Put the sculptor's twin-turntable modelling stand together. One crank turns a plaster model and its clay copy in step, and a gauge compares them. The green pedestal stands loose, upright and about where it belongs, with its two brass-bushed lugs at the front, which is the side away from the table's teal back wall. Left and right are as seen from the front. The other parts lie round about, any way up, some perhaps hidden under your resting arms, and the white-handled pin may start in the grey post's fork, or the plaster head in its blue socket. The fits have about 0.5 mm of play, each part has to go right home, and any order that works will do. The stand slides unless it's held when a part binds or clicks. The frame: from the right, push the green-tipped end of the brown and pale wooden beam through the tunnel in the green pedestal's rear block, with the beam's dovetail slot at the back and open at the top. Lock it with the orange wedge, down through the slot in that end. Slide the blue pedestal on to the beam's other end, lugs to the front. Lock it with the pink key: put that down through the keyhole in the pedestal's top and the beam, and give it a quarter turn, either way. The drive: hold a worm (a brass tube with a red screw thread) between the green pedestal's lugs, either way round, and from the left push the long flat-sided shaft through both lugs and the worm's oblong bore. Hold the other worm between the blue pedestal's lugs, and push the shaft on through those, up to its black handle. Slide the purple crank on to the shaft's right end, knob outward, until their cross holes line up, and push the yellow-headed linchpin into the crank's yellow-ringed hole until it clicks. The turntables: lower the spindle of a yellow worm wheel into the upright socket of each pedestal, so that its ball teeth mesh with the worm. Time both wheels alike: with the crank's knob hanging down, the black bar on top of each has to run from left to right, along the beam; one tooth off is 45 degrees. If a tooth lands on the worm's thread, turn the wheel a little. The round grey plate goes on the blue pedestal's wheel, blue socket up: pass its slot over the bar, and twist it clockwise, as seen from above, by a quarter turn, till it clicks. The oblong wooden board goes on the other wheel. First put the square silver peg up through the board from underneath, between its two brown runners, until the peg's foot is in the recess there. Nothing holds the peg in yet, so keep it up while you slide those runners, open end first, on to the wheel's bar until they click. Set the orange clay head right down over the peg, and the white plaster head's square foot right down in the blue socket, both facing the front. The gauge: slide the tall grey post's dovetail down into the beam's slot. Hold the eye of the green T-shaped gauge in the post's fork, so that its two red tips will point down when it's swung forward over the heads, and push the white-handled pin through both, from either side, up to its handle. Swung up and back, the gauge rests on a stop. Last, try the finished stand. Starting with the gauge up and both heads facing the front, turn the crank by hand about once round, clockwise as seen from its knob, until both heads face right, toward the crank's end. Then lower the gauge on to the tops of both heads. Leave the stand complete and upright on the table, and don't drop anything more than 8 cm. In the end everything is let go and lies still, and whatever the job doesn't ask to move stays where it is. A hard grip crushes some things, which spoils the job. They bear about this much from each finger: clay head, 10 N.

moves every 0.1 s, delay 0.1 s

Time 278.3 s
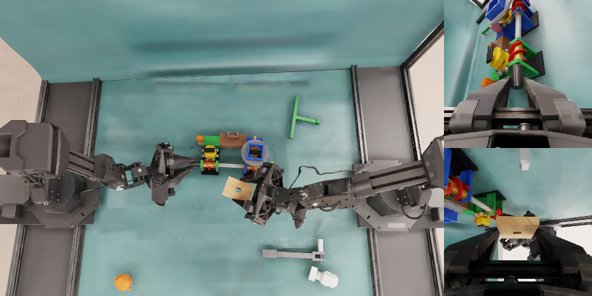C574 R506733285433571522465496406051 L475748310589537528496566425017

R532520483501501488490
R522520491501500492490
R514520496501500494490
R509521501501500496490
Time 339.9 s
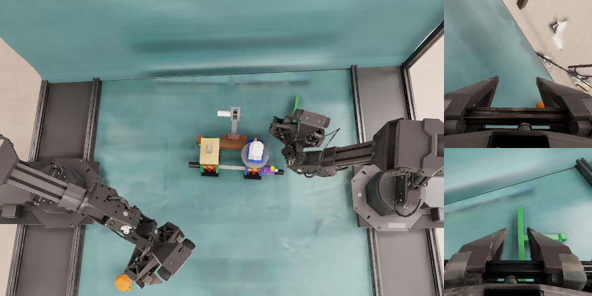C574 R550746348511548587597515480029 L458732232515586451440468426057

L445527465526524531500
L446523479535521528500
L450520489540519524500
L461512497540516516500
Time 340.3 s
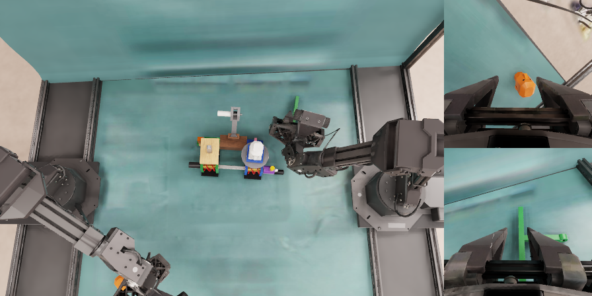C574 R550746348511548587597515480029 L441741225477596482435471430057

L470506502539513511500
L481500502532509505500
L488496502526507501500
L494495500514504500500
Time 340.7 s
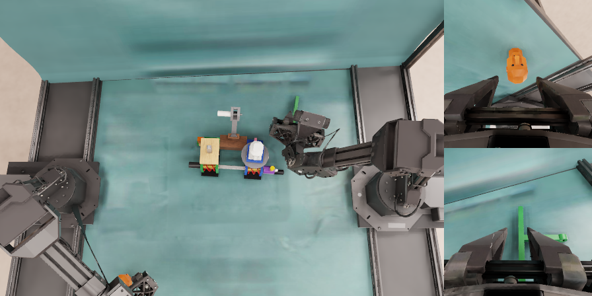C574 R550746348511547588597514480029 L431744226465589529428494431057

L498495499506502499500
L500496498
L500496497
L500496497
